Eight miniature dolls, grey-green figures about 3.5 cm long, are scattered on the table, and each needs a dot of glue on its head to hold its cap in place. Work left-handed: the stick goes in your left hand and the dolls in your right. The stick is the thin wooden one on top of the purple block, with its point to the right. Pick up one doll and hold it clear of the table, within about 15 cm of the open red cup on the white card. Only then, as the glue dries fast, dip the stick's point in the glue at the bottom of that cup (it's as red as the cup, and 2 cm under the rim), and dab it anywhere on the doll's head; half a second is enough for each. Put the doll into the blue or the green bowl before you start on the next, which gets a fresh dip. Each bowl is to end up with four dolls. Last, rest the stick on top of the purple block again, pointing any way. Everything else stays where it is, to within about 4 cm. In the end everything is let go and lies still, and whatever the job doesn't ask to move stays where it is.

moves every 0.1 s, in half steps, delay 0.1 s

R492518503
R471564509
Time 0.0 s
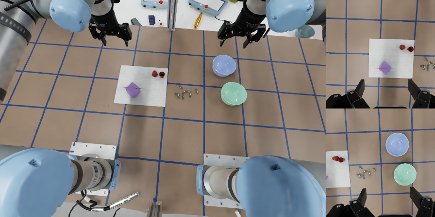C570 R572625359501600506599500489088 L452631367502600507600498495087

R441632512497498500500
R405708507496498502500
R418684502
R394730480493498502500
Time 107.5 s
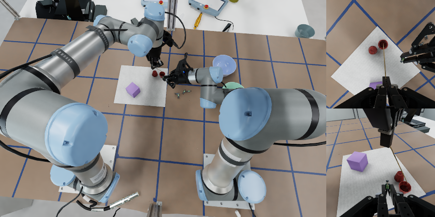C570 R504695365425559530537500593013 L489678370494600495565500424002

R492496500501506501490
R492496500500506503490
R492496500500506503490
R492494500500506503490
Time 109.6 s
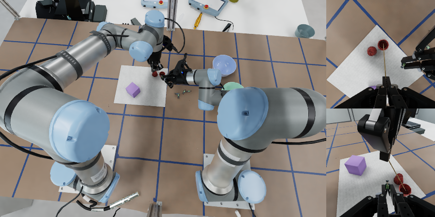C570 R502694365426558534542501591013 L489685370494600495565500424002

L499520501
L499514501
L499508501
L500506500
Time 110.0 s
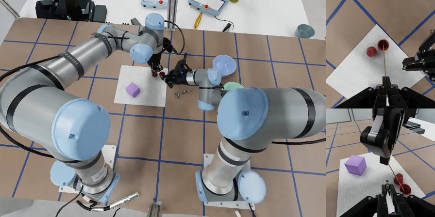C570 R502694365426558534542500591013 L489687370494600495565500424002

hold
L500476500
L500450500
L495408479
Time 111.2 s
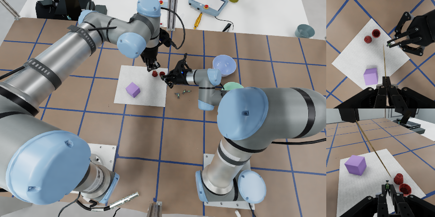C570 R502694365426558534542501591013 L485662357494600494565500424002

L496478478
L498488487
L501492493
L501494496
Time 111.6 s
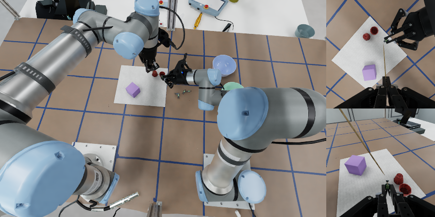C570 R502694365426558534542501591013 L484659353494600494565500424002

hold
hold
hold
hold
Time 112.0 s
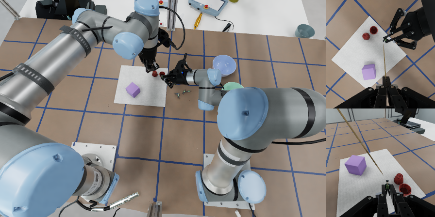C570 R502694365426558534542501591013 L484659353494600494565500424002

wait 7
L501502501
L501504501
L504506501
L506506503
L504504501
L507504501
L507504501
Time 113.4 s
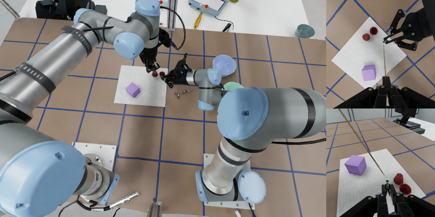C570 R502694365426558534542501591013 L485659353494600494565500424002

L506504500
L506504500
L504506501
L503506500
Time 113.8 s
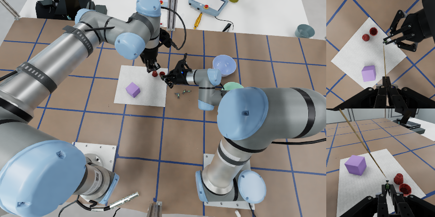C570 R502694365426558534542501591013 L485660353494600495565500424002

L503506500
L503506500
L501508499
L503508497
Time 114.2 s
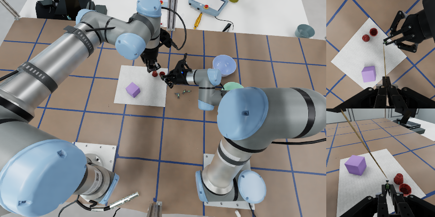C570 R502694365426558534542501591013 L486660354494600495565500424002

L501510496
L501510496
L500508497
L498508496
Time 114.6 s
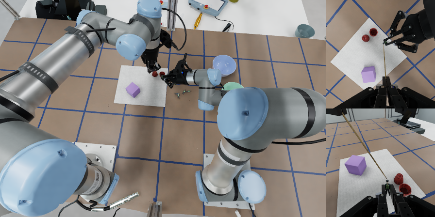C570 R502694365426558534542501591013 L486661354494600495565500424002

L498506496
L498504496
L500504497
L500502497
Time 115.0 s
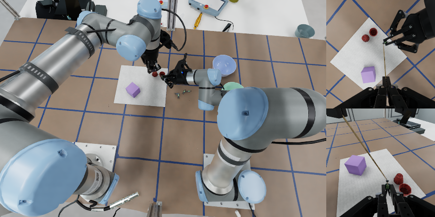C570 R502694365426558534542501591013 L486662354494600495565500424002

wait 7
R510502504501502499490
R535506515498506493490
R578512533495514482490
R630520547490522469490
R684524552484528458490
R735526550477532447490
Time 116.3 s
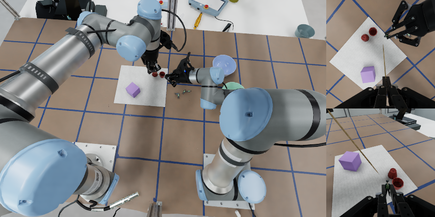C570 R510696368431563536546499589013 L486662353494600494565500424002

R778524529471534439490
R726516515476526452490
R744510488470526449490
R761502457465524447490
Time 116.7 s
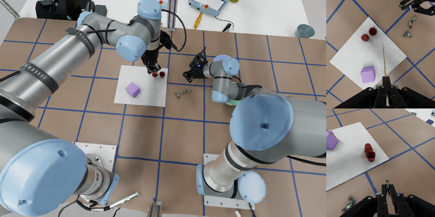C570 R539699373452580537557496582013 L486662353494600494565500424002

R709498459471520458490
R729490431463518454490
R734478404459516453490
R685480416465512464490
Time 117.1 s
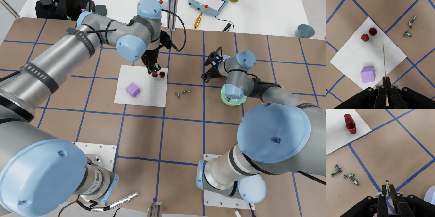C570 R567699369472592529564495577013 L486662353494600494565500424002

R691470395461512462490
R682464381461510465490
R676458373460508467490
R653456377462506471490
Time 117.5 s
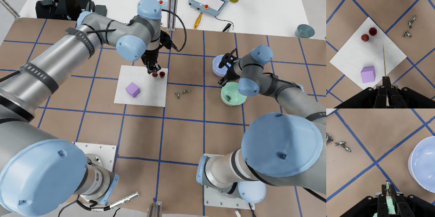C570 R590696357489598515567497574013 L486662353494600494565500424002

R616462400469504478490
R576474431478502486490
R545484459488500492490
R523490478493500496490
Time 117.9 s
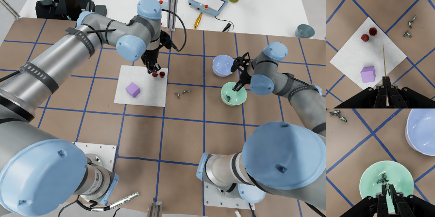C570 R606691344499600502568500573013 L486662353494600494565500424002

R512494489
R505496494
R503498497
hold
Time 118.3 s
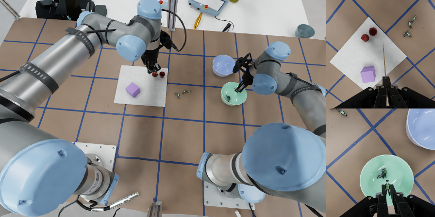C570 R608690342500600500568500573013 L486662353494600494565500424002

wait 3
R499512501500504500490
R500522503500508500490
R500532503500512500490
R499542501500514500490
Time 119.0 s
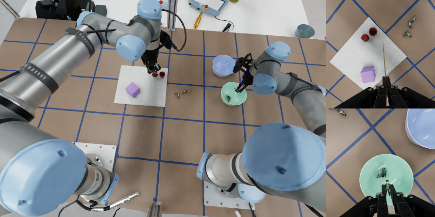C570 R608691343500600499570500572013 L486662353494600494565500424002

R499546501500514500490
R499548501500516500490
R497548500500516500490
R497548500500516500490
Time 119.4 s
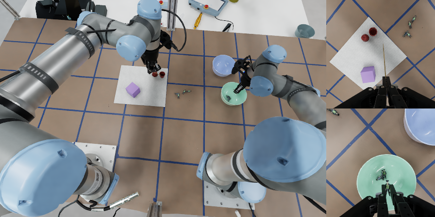C570 R608697343500600500574500567013 L486662353494600495565500424002

R497548500500516500490
R497548500500516500490
R497548500500516500490
R497548500500516500490
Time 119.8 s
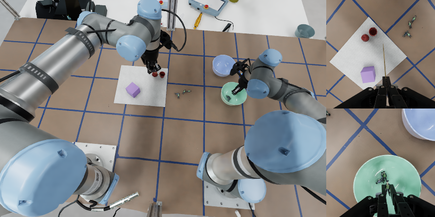C570 R608701343500600500578500563013 L486662353494600495565500424002

R499548501500516500490
R499548501500516500490
R499548501500516500490
R497548500500516500490
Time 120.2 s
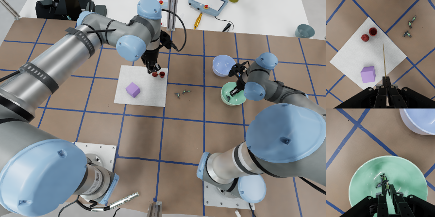C570 R608707343500600500582500557013 L486662353494600495565500424002

R497536500500512500518
R497524500500508500518
R497488500500510500518
R499456499500512500518
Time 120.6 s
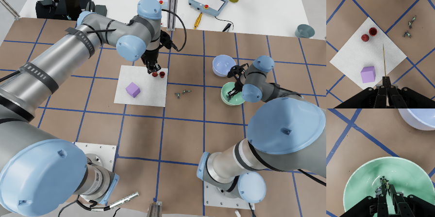C570 R608711343500600500585500553015 L486662353494600495565500424002

R483412498499516501513
R470374500500518500500
R456372501500518500500
R449380500500520500500
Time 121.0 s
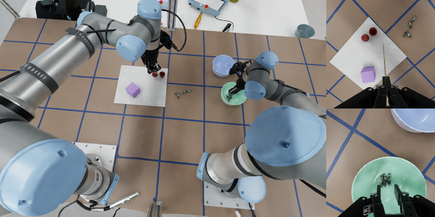C570 R607702343500600500588500548031 L486662353494600495565500424002

R457414499500516500500
R469446499500510500500
R482472500500506500500
R490486499
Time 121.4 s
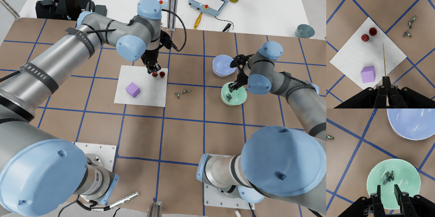C570 R602691343500600499591500542031 L486662353494600495565500424002

R494494500
hold
hold
hold
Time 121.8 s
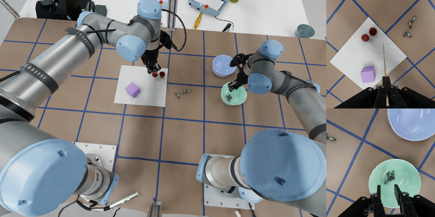C570 R601689343500600499591500541031 L486662353494600495565500424002

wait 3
R492504503
R461514511500504500500
R416528522500506500500
R364544529500512500500
R313560531500516500500
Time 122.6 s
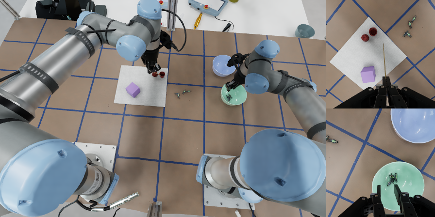C570 R596691345500600500592500540031 L486662353494600495565500424002

R271572525500518500500
R237580511500520500500
R291564503500516500500
R283566488500516500500
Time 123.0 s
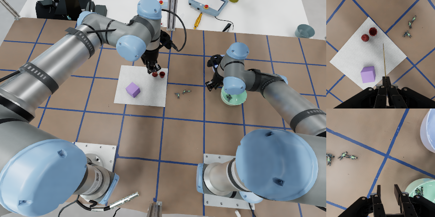C570 R571698348500600500594500533031 L486662353494600495565500424002

R286566472500516500500
R285566461500516500500
R302562454500516500500
R345550457500512500500
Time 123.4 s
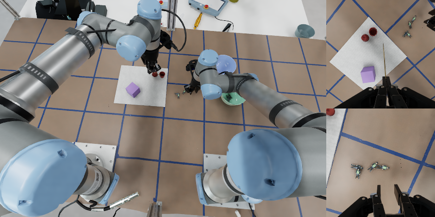C570 R545706346500600499596500527031 L486662353494600495565500424002

R396534469500508500500
R439520481
R468512490
R486506495
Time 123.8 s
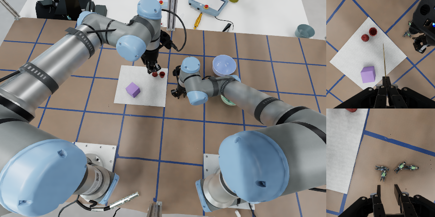C570 R529711341500600499597500523031 L486662353494600495565500424002

R496504499
hold
R506500503
R506498503
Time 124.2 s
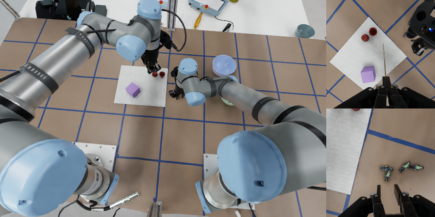C570 R528712341500600500597500522031 L486662353494600495565500424002

R506498503
R504498501
hold
hold
hold
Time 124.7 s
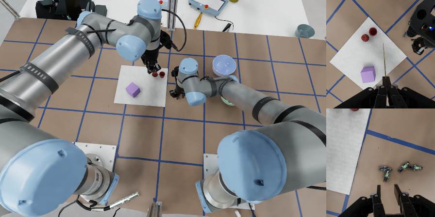C570 R529712341500600499597500523031 L486662353494600495565500424002

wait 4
R498504509500512500491 L500508508
R495508514500524500491 L502514515
R494516522500534500491 L504520525
R493522526500542500490 L505522531
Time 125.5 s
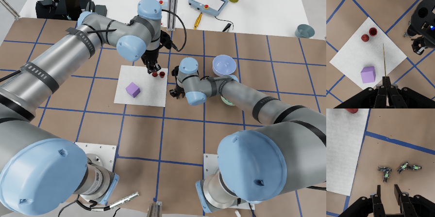C570 R529711342500600500598500519027 L486663354494600494565500424002

R493528523500538500500 L506524535
R494532519500534500500 L505524537
R496532513500524500500 L505526537
R499534507500514500500 L505526537
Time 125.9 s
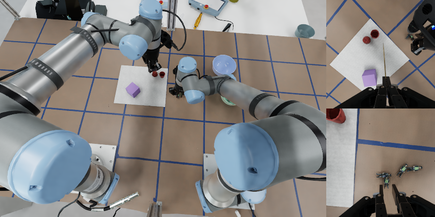C570 R528715345500600500600500501021 L487666358494600494565500424002

R499528504500508500500 L505526537
R500524503 L505526537
R500518500 L505526537
R501512499 L506528535
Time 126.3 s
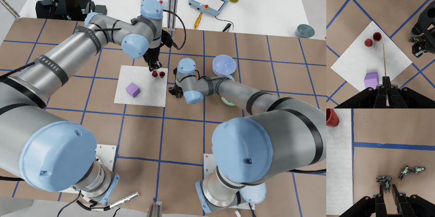C570 R528717345500600500600500498021 L487669362494600494565500424002

R501508499 L505526531
R501506499 L504522525
R501506499 L503518521
L502512515
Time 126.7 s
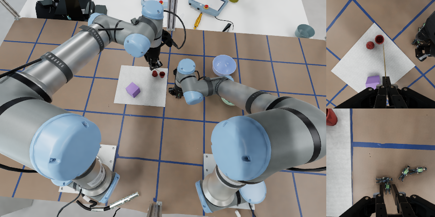C570 R528718345500600500600500498021 L488672365494600494565500424002

R500502500500500500480 L502510513
R500500500500500500480 L501508511
R500498500500500500480 L502508510
L500508508
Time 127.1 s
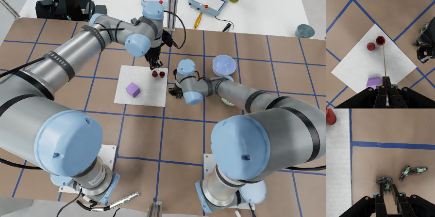C570 R528719345500600500600500498017 L488673366494600494565500424002

R500488500500500500488 L500508508
R500478500500500500488 L500508508
R500466500500500500488 L500508508
R500456503 L500506508
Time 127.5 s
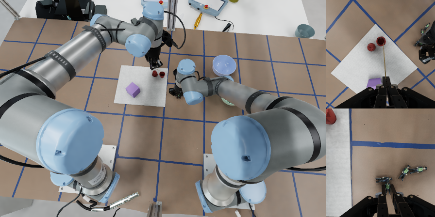C570 R528718345500600499600500498013 L488675367494600494565500424002

R500452503 L500506508
R500462503501462501490 L500506508
R499472501501424501490 L500506508
R499482501500386500490 L500508508
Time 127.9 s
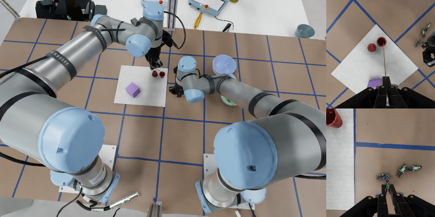C570 R528713345500600499600500505013 L488675368494600494565500424002

R499490501500364500490 L502508507
R490494508513382506490 L502508507
R481494515525408514490 L502508507
R473494521535434524490 L500508508
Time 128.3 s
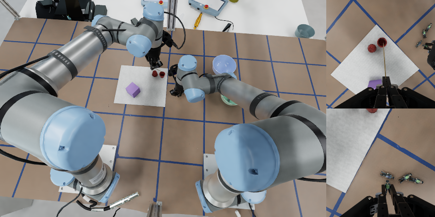C570 R528712345499600501587500549013 L488676369494600494565500424002

R470490524540452530490 L500508508
R467484527542462535490 L500508508
R466478529540468536490 L500508508
R471480523531476528490 L502506507
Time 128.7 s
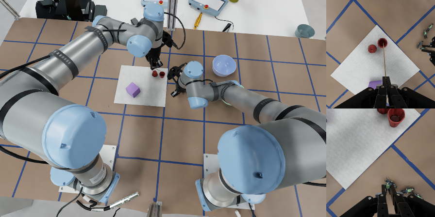C570 R524711349484597516572501569013 L488677369494600494565500424002

R471478523527480527490 L500504506
R471476523522484523490 L500502506
R469474526522484523490
R470474524520486520490
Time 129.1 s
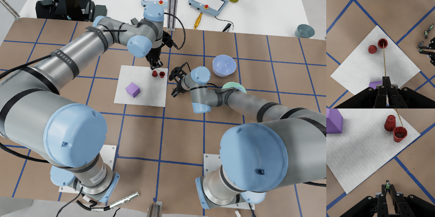C570 R521709351473593524567501574013 L488678370494600494565500424002

R467474524518486522490
R467474524518486522490
R466472526518484524490
R467474524517486523490
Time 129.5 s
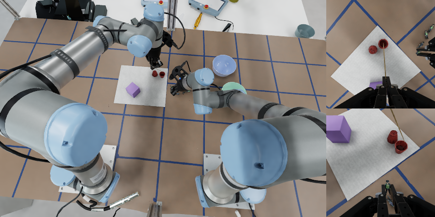C570 R517706354463588529562500578013 L488678370494600494565500424002

R467474524517484523490
R467474524517484523490
R469474523517486523490
R469476523515486522490
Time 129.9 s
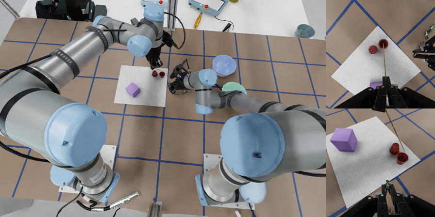C570 R513703357453582533557501582013 L488678370494600495565500424002

R477480517512490516490
R478482515511490515490
R480482517511490515490
R480482517509490516490
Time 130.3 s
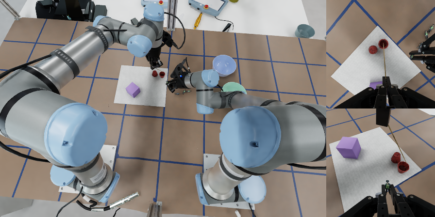C570 R510701359445576534553500585013 L488678370494600495565500424002

R480482517509490516490
R481484515508492515490
R482486514508492512490
R485486514508494512490
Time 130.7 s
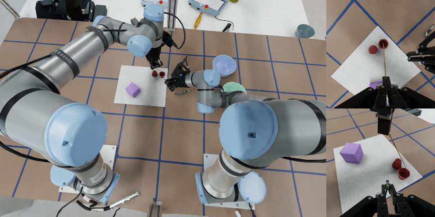C570 R507698361438570535550501587013 L488678370494600495565500424002

R488488511506494508490
R488490511506494508490
R489490509506494508490
R489490509506494508490
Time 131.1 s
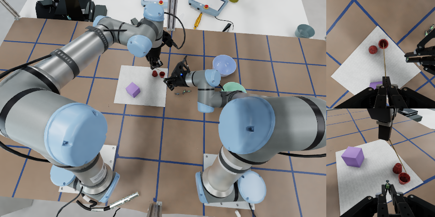C570 R506697362435567535547500588013 L488678370494600495565500424002

R490490508505494510490
R490492508503496508490
R490492508503496508490
R493492507505496507490
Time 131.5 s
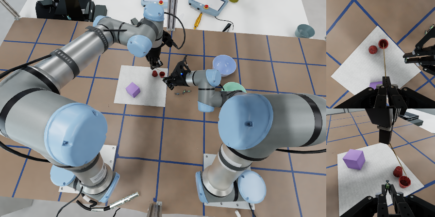C570 R505696363432564535546501589013 L488678370494600494565500424002

R493494507505496507490
R493494507503496505490
R495494506503496505490
R493494505503496505490
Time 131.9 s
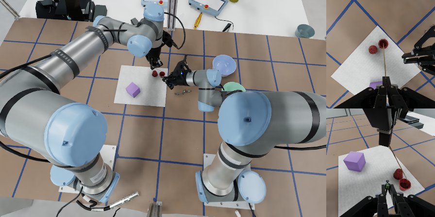C570 R504696364429562534544501590013 L488678370494600494565500424002

R493494505503496505490
R493494505503496505490
R493494505503498505490
R493494507503498505490
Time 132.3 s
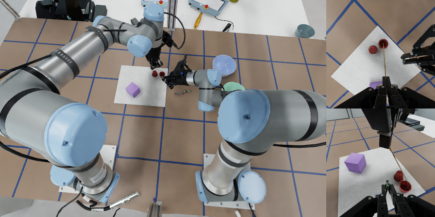C570 R503695364428560534543501590013 L488678370494600494565500424002

R495494506503498505490
R495494506
R496496504
R497496503
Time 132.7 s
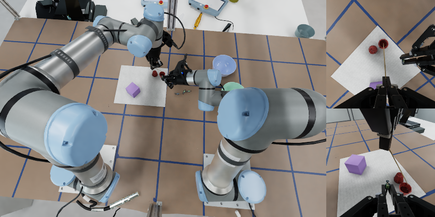C570 R503695365426558534542501591013 L488678370494600494565500424002

hold
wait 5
L500508500
L500516500
L500524500
